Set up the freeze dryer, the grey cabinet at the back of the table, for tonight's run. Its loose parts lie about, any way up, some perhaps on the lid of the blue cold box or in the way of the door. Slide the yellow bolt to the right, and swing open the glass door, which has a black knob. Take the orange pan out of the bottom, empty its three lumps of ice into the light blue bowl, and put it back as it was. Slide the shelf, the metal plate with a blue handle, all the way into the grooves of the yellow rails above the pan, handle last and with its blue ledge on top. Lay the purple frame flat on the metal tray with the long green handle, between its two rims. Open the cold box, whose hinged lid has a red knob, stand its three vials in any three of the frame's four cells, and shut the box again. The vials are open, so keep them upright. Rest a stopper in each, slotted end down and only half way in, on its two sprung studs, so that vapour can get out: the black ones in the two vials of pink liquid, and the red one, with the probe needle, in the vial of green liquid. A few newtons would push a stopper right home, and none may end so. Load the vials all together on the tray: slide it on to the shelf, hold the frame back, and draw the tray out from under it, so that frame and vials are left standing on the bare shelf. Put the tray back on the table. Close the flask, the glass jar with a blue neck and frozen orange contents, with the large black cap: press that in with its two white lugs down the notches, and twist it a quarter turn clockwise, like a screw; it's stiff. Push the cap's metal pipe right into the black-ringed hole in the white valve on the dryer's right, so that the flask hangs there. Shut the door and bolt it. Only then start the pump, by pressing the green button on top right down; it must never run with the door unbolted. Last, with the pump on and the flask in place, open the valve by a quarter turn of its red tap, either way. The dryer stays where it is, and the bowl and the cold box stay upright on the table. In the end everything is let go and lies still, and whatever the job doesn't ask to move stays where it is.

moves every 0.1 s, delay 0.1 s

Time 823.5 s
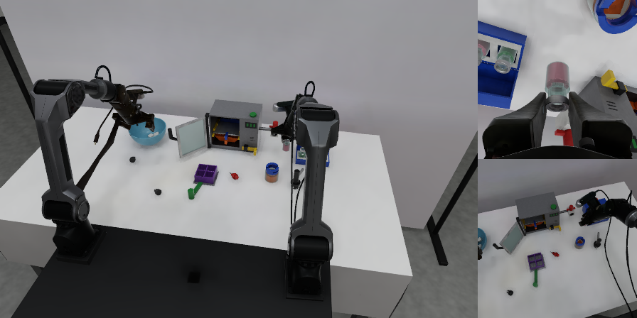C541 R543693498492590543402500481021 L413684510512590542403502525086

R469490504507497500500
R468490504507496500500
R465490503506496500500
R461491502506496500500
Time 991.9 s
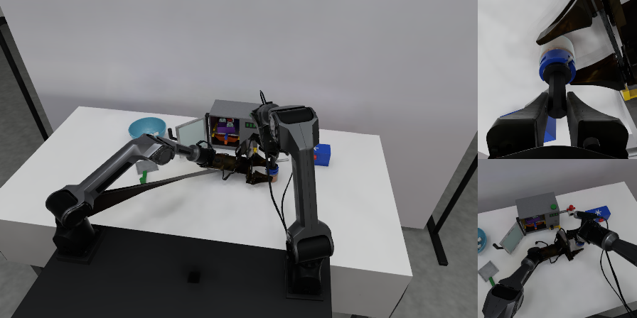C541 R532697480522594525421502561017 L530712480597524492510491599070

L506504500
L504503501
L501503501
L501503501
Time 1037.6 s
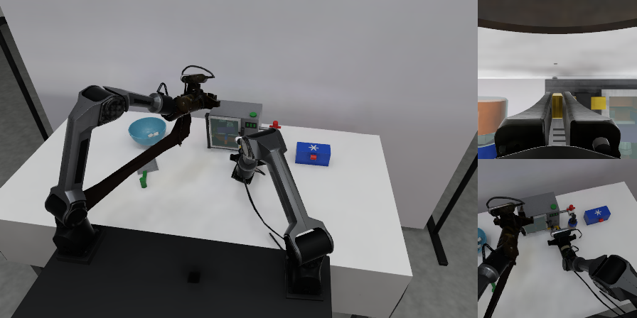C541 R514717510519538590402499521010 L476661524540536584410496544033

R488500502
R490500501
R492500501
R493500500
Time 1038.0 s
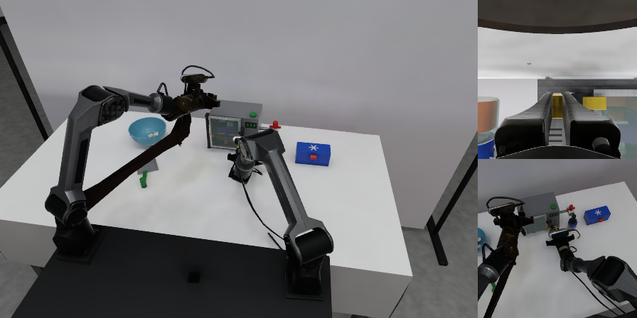C541 R513717510519538590402499521010 L476661524540536584410496544033

R494500500
R494500500
R495500500
R497500500
R498500501
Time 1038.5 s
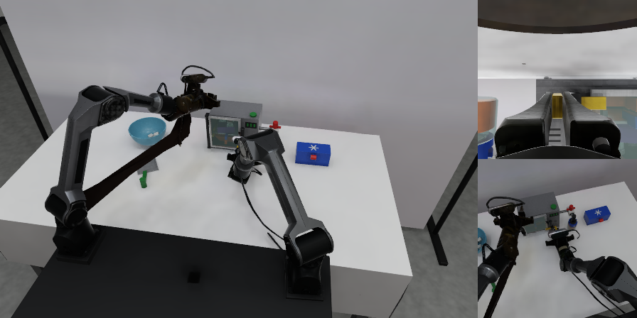C541 R512717510520538590402499521010 L476661524540536584410496544033

R498500501
R498499501
R498499500
R498500500
R498500501
R498499501
R498500500
R498500500
R498500500
R498500501500500500514
R498500500500500500514
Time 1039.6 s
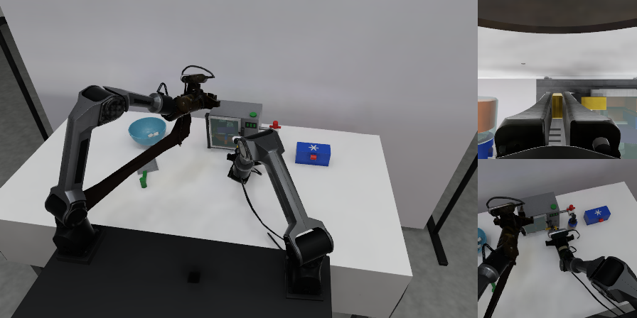C541 R512717511520538590402499522014 L476661524540536584410496544033

R499500499500500500510
R502501498
R503501498
R504501498
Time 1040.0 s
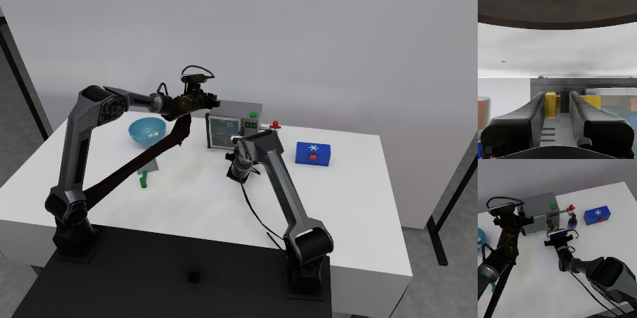C541 R511717511519538591402499521023 L476661524540536584410496544033

R503501498
R502500499
hold
hold
hold
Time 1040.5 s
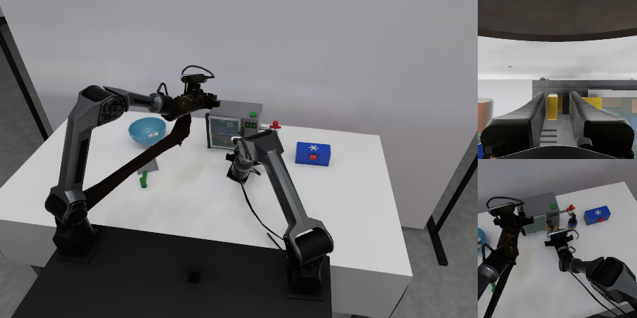C541 R511717511519539590402499521023 L476661524540536584410496544033

hold
R498494488 L488497506500497499500
R496489476500499500500 L475494512500494499500
R496480476498497503495 L464492518501492499500
R496472483496495507495 L458490521501491499500
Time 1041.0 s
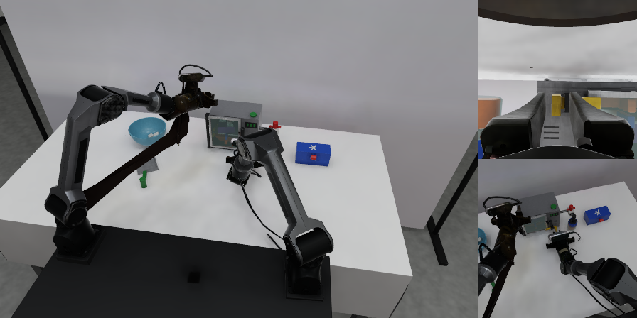C541 R511716504519541589402501520022 L471660527537535586409497540033

R496468489495493509500 L457490521501491499500
R498465493492490510493 L458490520501491499500
R500463494490488511495 L460490519501491499500
R500469496490489509500 L468492516501493499500
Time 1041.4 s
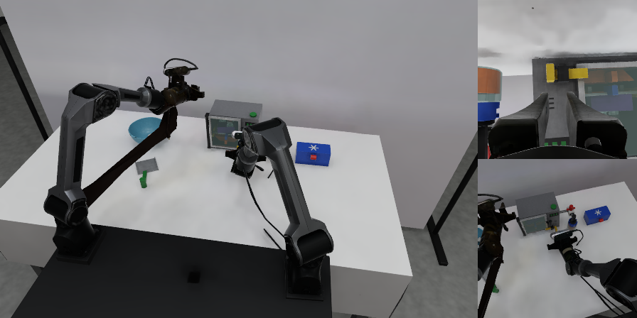C541 R510704501506548587401491511014 L457657534528534590405497531033

R500467496490489506493 L475493513501495499500
R500464494490489504495 L480492511502496498500
R501462493489488503500 L483491510502497499500
R503459496490489499500 L490491506502498499500
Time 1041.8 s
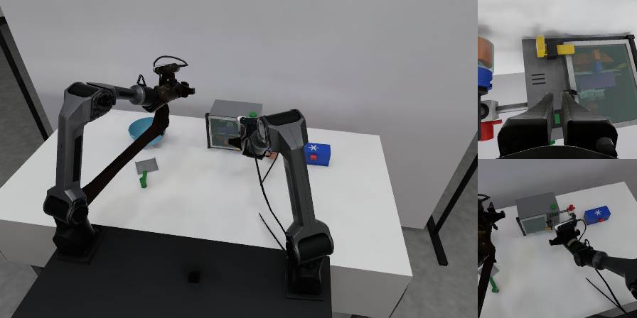C541 R509692499492557582401485501008 L449656537523534591403497525033

R504457501491489496500 L495491504
R504456504492490493500 L500493502
R507461515494491493495 L501493501
R510468525495493492495 L501494501
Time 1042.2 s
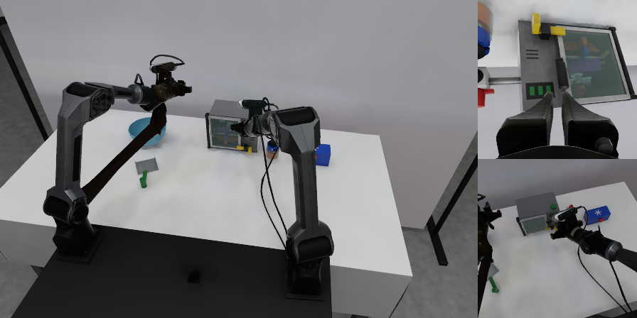C541 R510679501486565575401489490003 L447656538522533592403497524033

R511473531496494493500 L501494501
R511485534497497494500 L501494501
R511496532497498494500 L500496501
R510501528498500495500
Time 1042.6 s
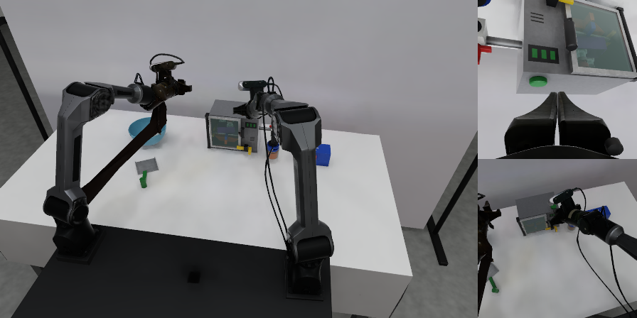C541 R512671512486567573401495485000 L447654539522532592403497524033

R510502523499501496500
R509500518
R508499516
R508499513500501499500
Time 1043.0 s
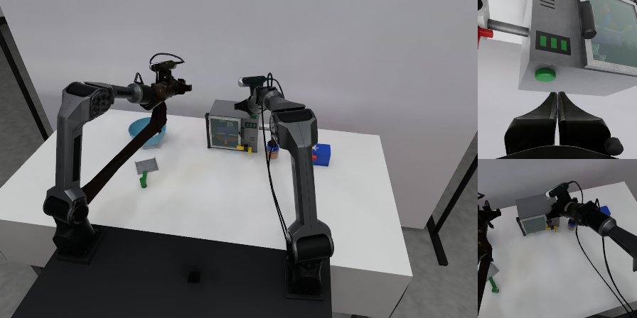C541 R513672518488568572401498485000 L447654539522532592403497524033

R507499512
R507499511500501498500
R507499511
R507499510
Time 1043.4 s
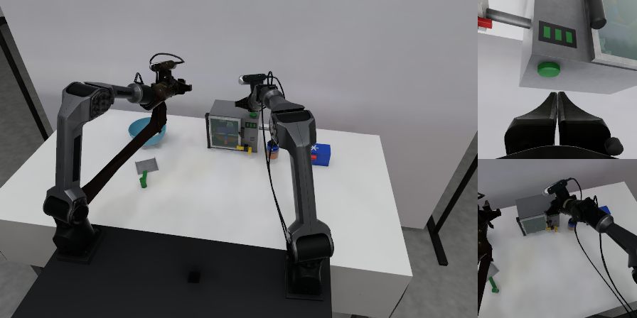C541 R513672522488568573401499485000 L447654539522532592403497524033

R507499509500502499500
R507499506
R507499504
R506499502
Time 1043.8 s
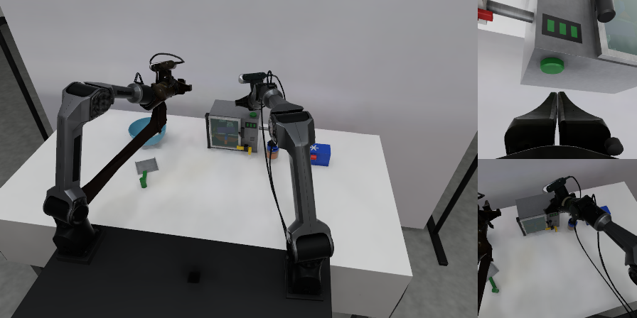C541 R514672524489567573401500486000 L447654539522532592403497524033

R505499502
R505499502
R505499502
R505500502
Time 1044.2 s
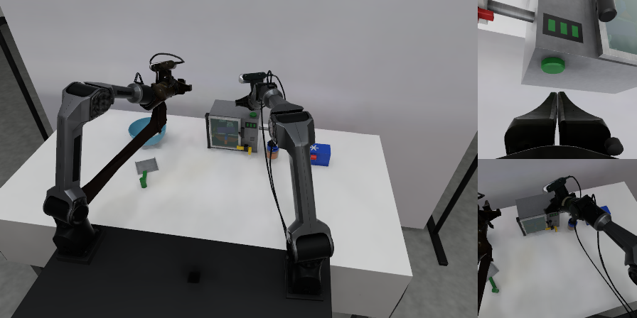C541 R514672524490568573401500486000 L447654539522532592403497524033

R504500501
hold
hold
hold
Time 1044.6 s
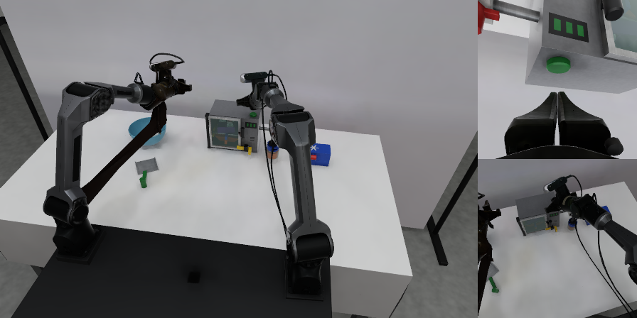C541 R515672524490568573401500487000 L447654539522532592403497524033

hold
R499508500
R499515500
R498516500
R498517501
R498514501
R498510501
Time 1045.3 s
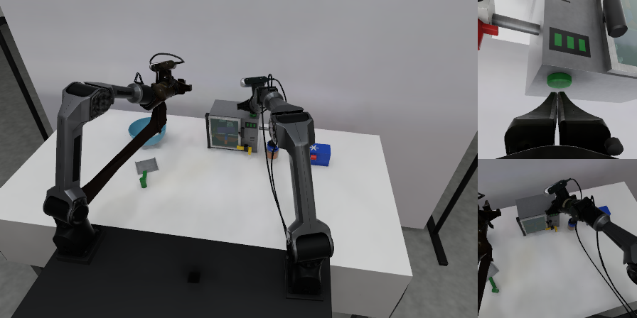C541 R516677524491569572401500487000 L447654539522532592403497524033

R497509501
R497509501
R497507500
R497508500
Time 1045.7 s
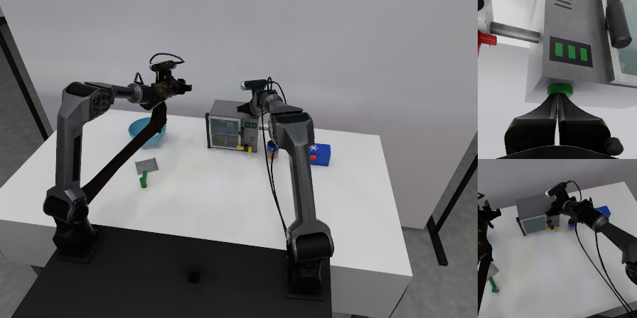C541 R516680524491568573401500487000 L447654539522532592403497524033

R497510500
R497510499
R497510498
R497509498
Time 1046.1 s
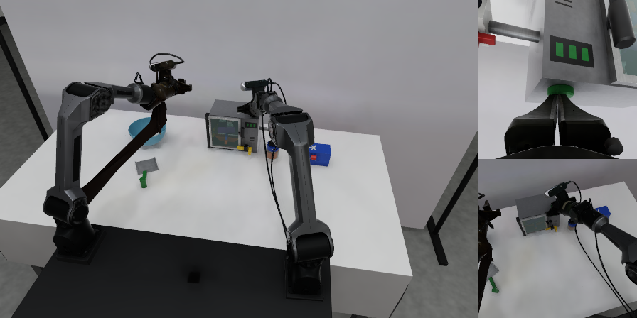C541 R516680525491567574401500487000 L447654539522532592403497524033

R497509497
R497509497
R497509497
R497509497
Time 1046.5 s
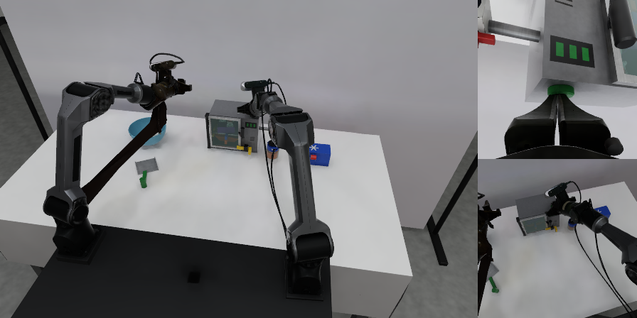C541 R516680525491566574401500487000 L447654539522532592403497524033

R498508497
R498507498
R499506498
R500506498
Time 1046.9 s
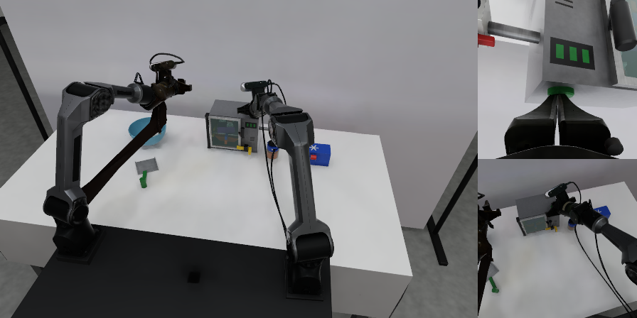C541 R516680525491566574401501487000 L447654539522532592403497524033

R500505498
R499504498
R500503499
R500502499
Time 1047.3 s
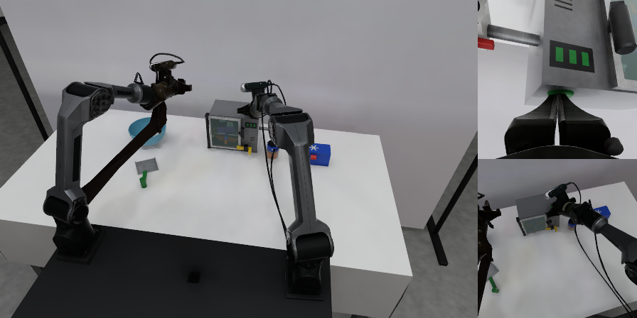C541 R516681525491567574401500487000 L447654539522532592403497524033

R500502499
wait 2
R500489499
R500477499
R502466498499502500509
R505456499500505501509
R511452499501511503517
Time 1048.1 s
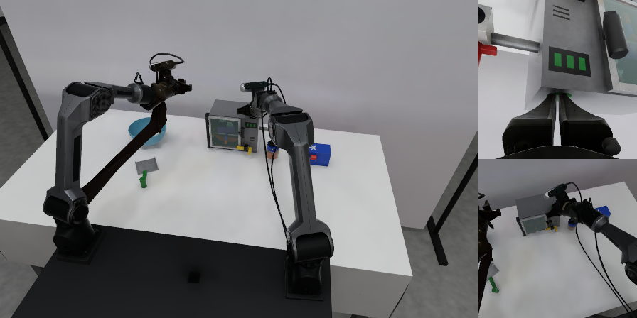C541 R516681522492573568401500489007 L447654539522532592403497524033

R515448500502517504513
R518450500504521504512
R518455500505523504506
R517462500506523503506
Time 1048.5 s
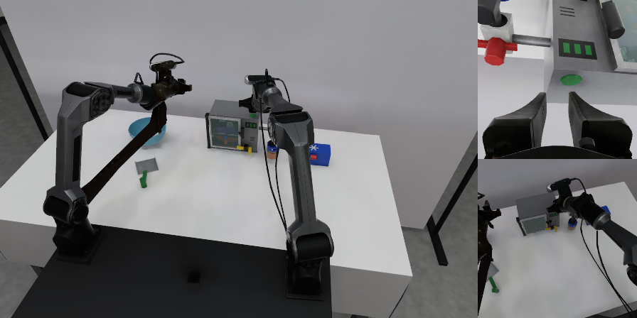C541 R521674519504577564400498509024 L447654539522532592403497524033

R517467500506523502500
R517474500506523501506
R517479500506523501500
R516488501505523500505
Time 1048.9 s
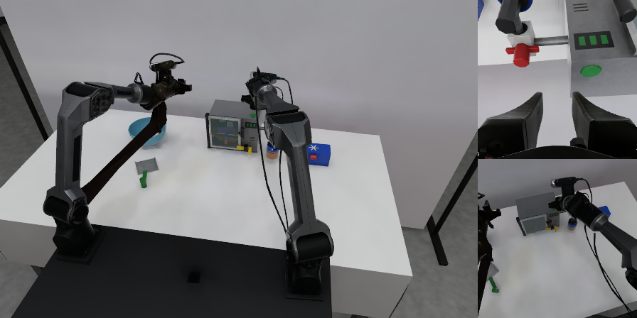C541 R526672517521577560406498535030 L447654539522532592403497524033

R516496501504522500500
R515498501504520499500
R513496502506518498500
R511493504507515498500
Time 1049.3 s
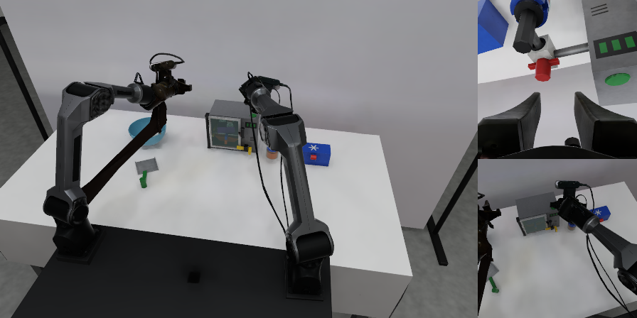C541 R531678514536578551417502556033 L447654539522532592403497524033

R506488506508510498500
R505486507508507499500
R504485507508506499500
R505485507508506499500
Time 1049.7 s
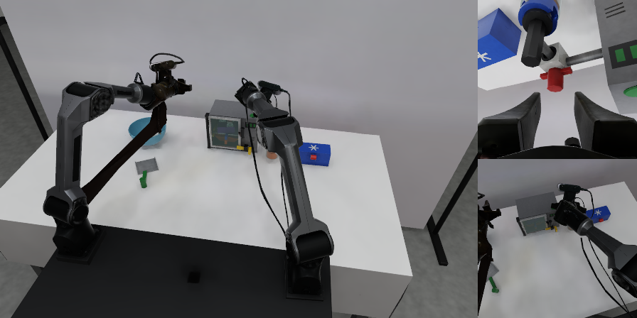C541 R532681514544576548423504564033 L447654539522532592403497524033

R505486507508507498500
R505487506507507498500
R503486507507505499500
R502483507507503500500
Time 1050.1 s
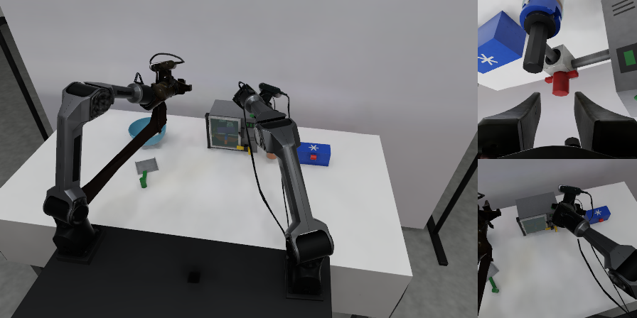C541 R534683513550574545429505570033 L447654539522532592403497524033

R501481508507501500500
R500480509507500500500
R499480509507499500500
R499480509507499500500
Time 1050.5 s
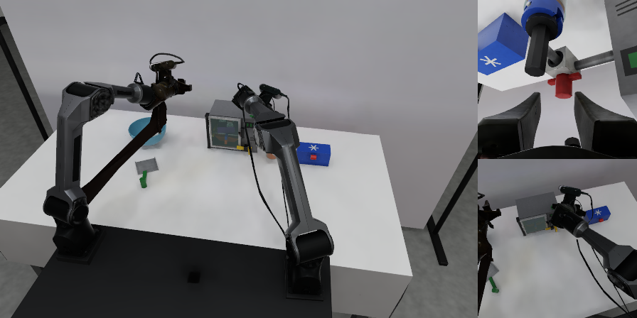C541 R534683513551574545430504571033 L447654539522532592403497524033

R499482508506499501500
R499485506504499501500
R499489504503499501500
R498494502
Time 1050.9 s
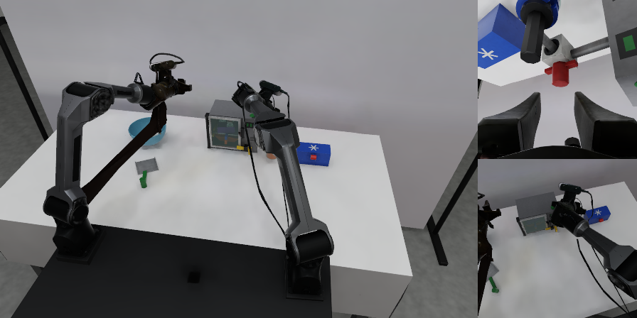C541 R534679515551572548430502572033 L447654539522532592403497524033

R499499501
hold
hold
hold
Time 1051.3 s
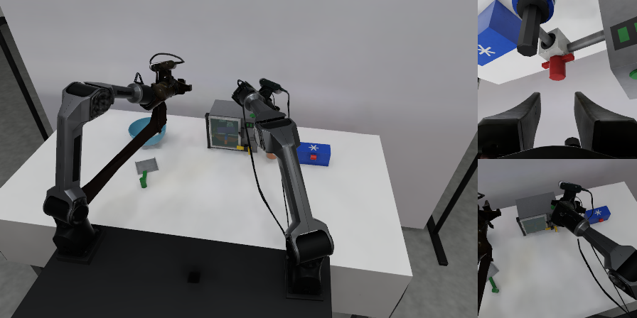C541 R534678515550571549430500571033 L447654539522532592403497524033

hold
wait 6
R503507503
R505513505
R506516506
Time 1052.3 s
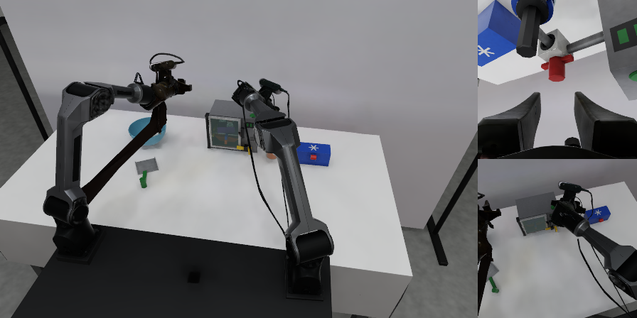C541 R533679516549571550429500570033 L447654539522532592403497524033

R508518505
R509518504
R509515504
R508513503
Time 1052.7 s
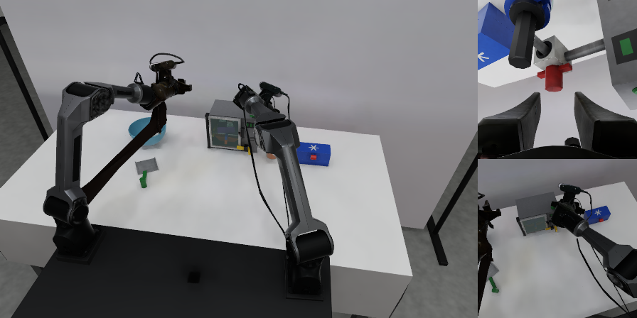C541 R534683517549572550429500570033 L447654539522532592403497524033

R508512503
R507512503
R508513503
R507511503
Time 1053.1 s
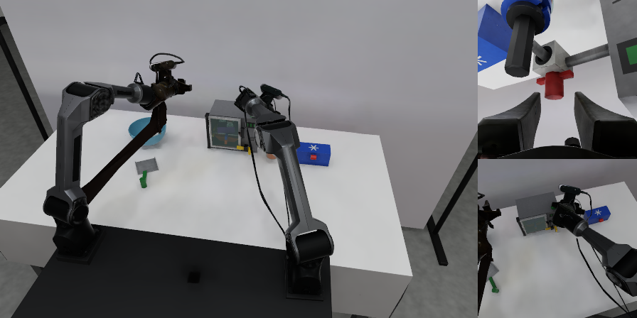C541 R535686518549572550429500570033 L447654539522532592403497524033

R506508502
R506506501
R505504501
R505503501
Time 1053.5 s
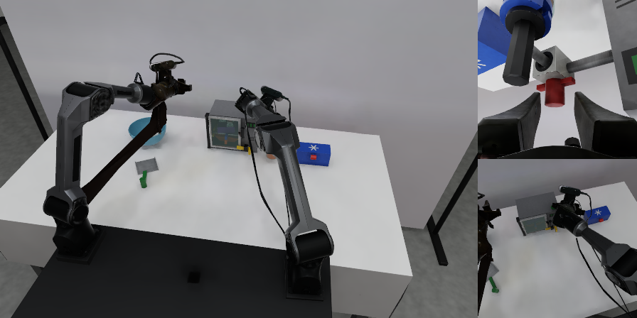C541 R536687518549572549429501570033 L447654539522532592403497524033

R505503501
R504503501
R503502501500501500494
R501500501500501500494
R500498500501500500488
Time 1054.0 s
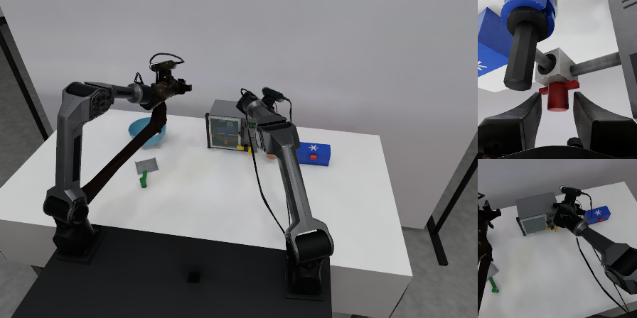C541 R537689518550572549429501571028 L447654539522532592403497524033

R500498500500500500488
R500499499500500500488
R500499499500500500489
R500499499500500500494
